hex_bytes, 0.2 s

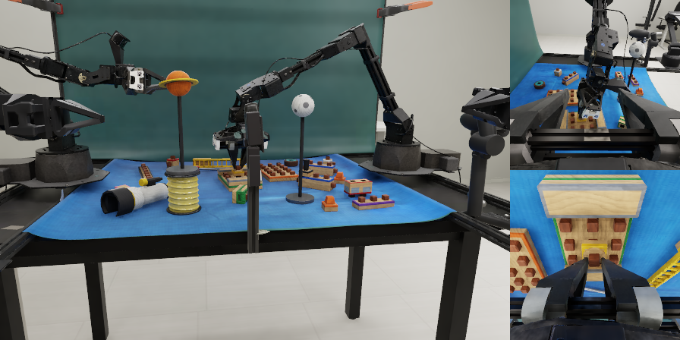R -49 217 1019, -10 96 25, -95 -1 -32, 12. L -220 -13 957, 99 5 15, 15 -4 -99, 56. Camera 274, 0 22 98, 100 0 0

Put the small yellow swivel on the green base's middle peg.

7E78087B47F77FC7FFFFF800800800800800800000
